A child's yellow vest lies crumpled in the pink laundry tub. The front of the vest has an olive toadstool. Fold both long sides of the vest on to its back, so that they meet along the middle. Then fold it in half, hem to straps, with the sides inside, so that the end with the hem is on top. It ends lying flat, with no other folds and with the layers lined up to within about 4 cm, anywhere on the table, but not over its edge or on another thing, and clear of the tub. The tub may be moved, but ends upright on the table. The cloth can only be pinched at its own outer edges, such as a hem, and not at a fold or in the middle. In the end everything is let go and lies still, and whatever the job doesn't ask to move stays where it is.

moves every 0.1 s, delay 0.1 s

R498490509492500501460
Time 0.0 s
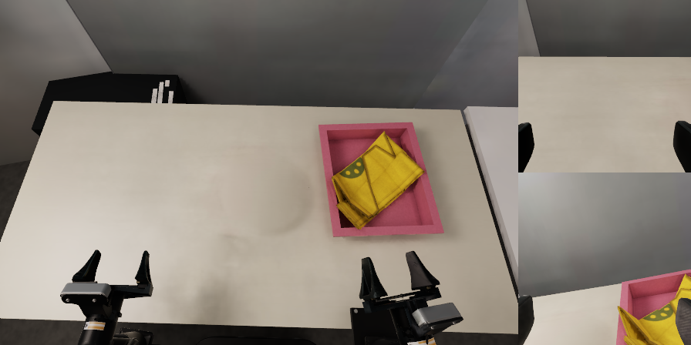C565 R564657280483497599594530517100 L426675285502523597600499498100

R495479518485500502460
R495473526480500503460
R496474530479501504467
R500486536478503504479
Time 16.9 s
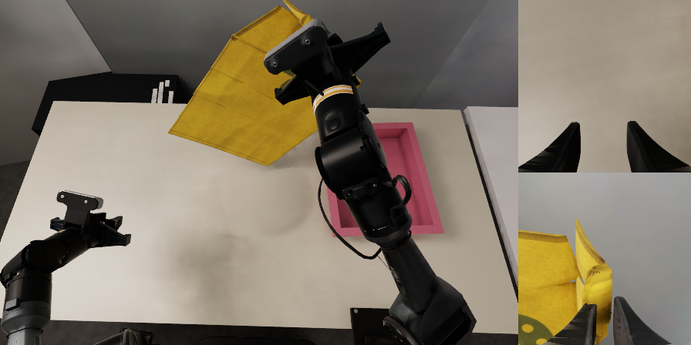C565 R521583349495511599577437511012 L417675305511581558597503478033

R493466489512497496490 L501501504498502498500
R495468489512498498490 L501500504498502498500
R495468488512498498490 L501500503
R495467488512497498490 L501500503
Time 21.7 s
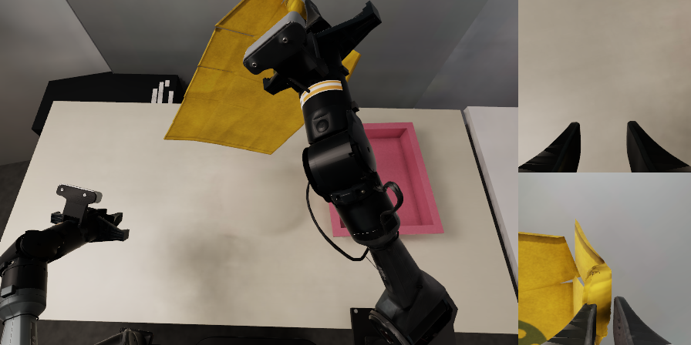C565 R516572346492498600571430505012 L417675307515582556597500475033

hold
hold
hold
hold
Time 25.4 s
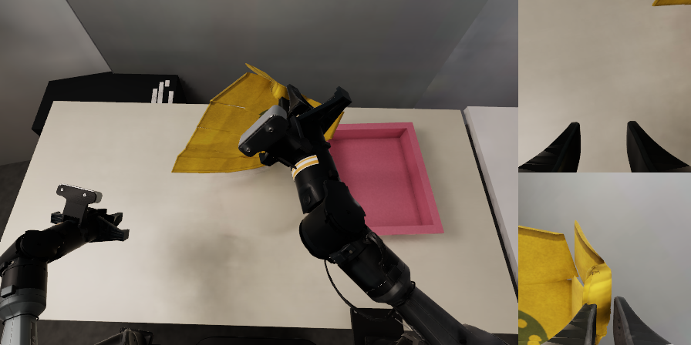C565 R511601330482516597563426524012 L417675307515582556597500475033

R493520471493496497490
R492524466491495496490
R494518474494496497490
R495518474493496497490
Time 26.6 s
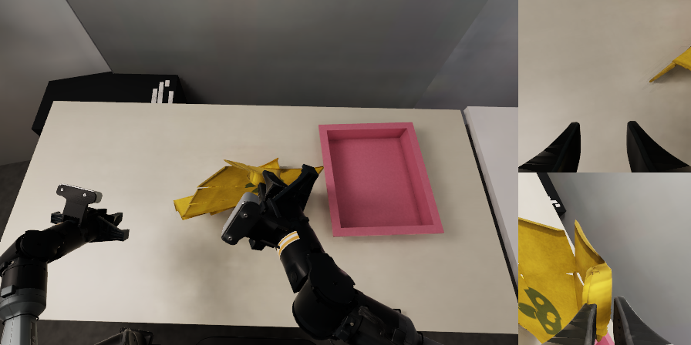C565 R502624304473543586548429551012 L417675307515582556597500475033

R489525479489494493490
R489523481490494493490
R486528481489493492490
R483532481487492491490
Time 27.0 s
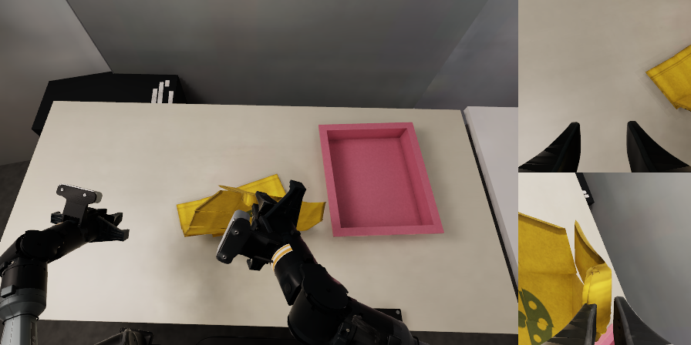C565 R499631298471555579539432562012 L417675307515582556597500475033

R485527485489493493490
R483528484488492492490
R481528482487492492490
R484524484489493493490
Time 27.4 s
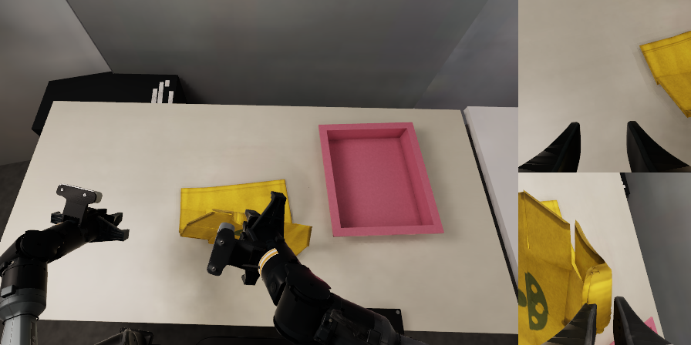C565 R494642293471568567528439574012 L417675307515582556597500475033

R483526483489493492490
R482529482488493492490
R483526483490494493490
R484529483491495492490
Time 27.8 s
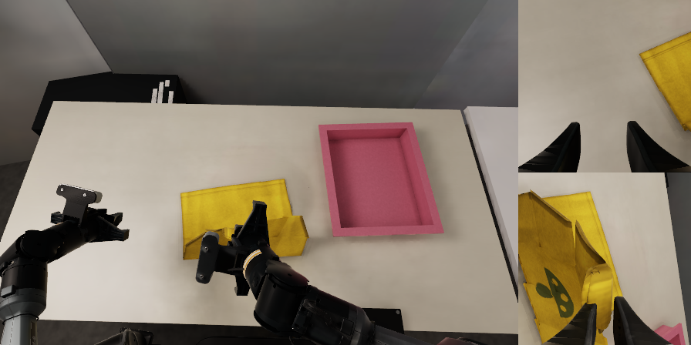C565 R489652289473579555518448583012 L417675307515582556597500475033

R484531483492495491490
R484531484493496492490
R485534485494497492490
R486536486494498493490
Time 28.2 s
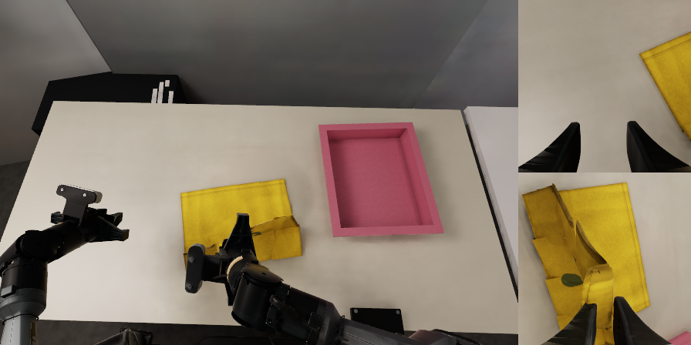C565 R484665284479586547509454588012 L417675307515582556597500475033

R487539486495498493490
R490530489496499495490
R490532489496499495490
R489535488495499495490
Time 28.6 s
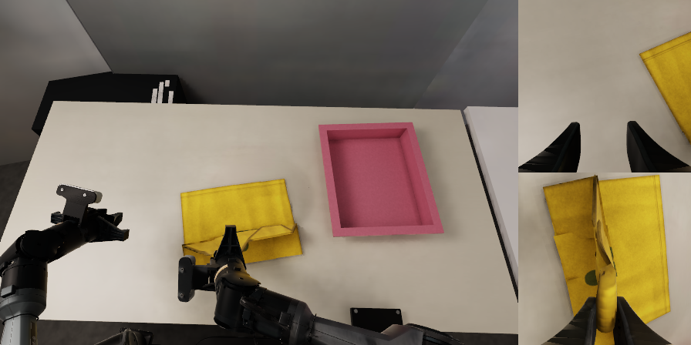C565 R482674282484589543505457590012 L417675307515582556597500475033

R489539487494499494490
R491533488495499495490
R492528489496499496490
R493524490497499496490
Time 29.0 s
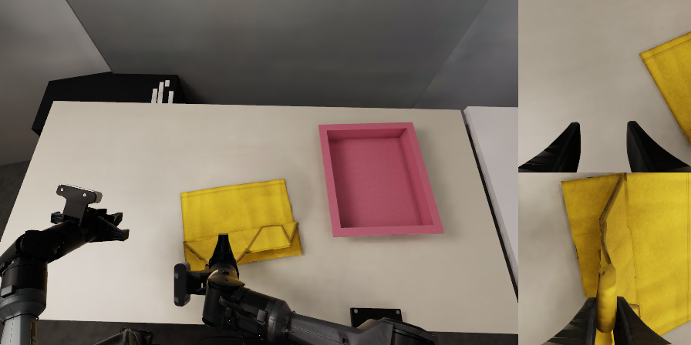C565 R479686279490592538501462592012 L417675307515582556597500475033

R493522491497500496490
R494520492497500497490
R494515493497500498490
R493510494
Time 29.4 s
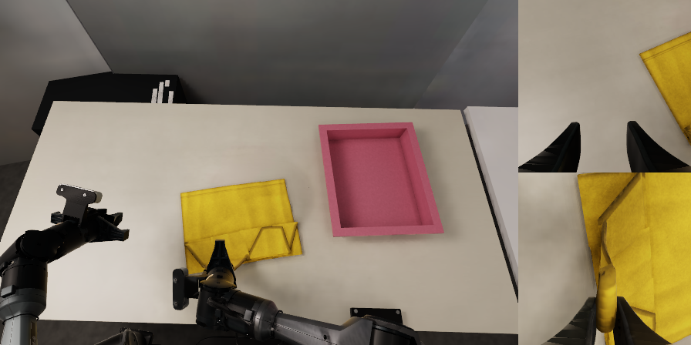C565 R478692277494593536500464593012 L417675307515582556597500475033

R493508494
R492507495499499500490
R493507495
R493507495498500500490
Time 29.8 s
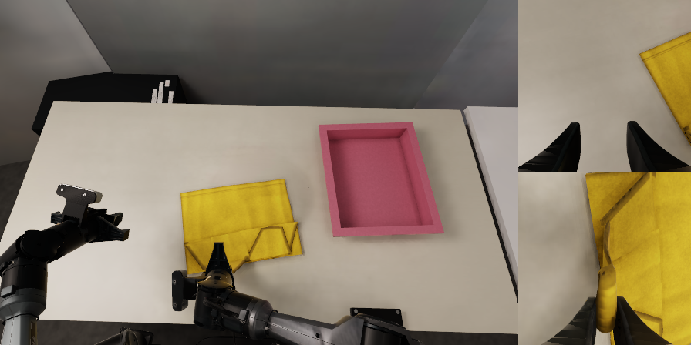C565 R478695277495594534499465594012 L417675307515582556597500475033

R494505495
R494502495
R495500496
R495499497
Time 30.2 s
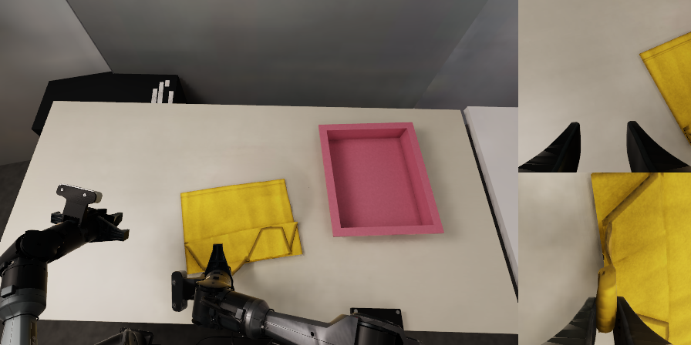C565 R477696276496594533499467594012 L417675307515582556597500475033

R495499497
R495499497
R496499497
R498499498
hold
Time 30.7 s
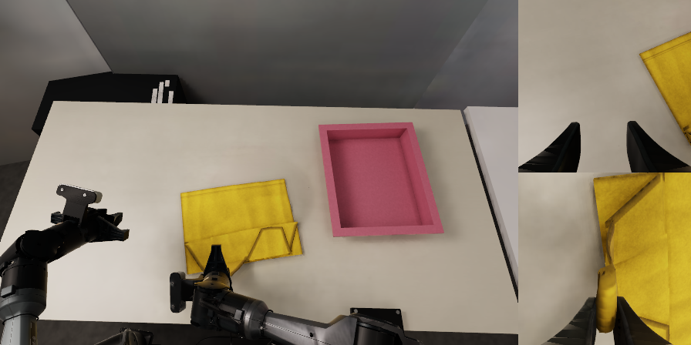C565 R476696276495594533499467594012 L417675307515582556597500475033

hold
hold
R500500500500500500521 L505506503498498500500
R500500500500500500521 L509512507496496500500
R505492512500505501516 L510514509495494500500
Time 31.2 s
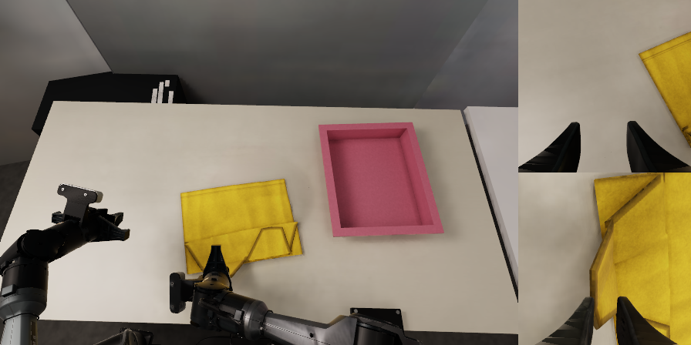C565 R476696276495594533499467594030 L418677308515583554597499476033

R511485524499510502500 L509515508495494501500
R516480532498513503500 L508513507496495501500
R521480537498516503500 L508514507496495501500
R525482537497518503500 L509515508496494501500
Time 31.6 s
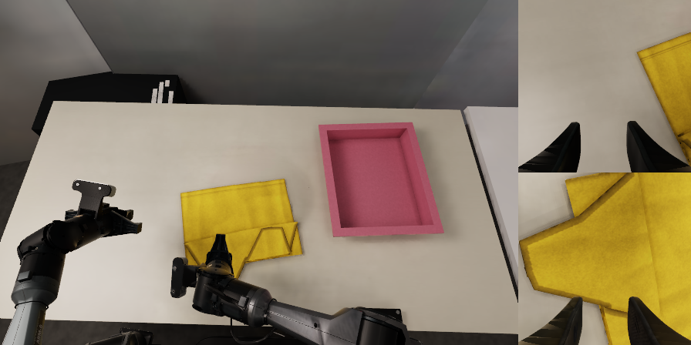C565 R478692284494594532512468594032 L422681310512586550598498481033

R521486530498515502500 L507513507497495501500
R523493529497517503500 L508514508497495501500
R525497530497519504500 L510515509496495501500
R529501534497521505500 L512517511495494501500
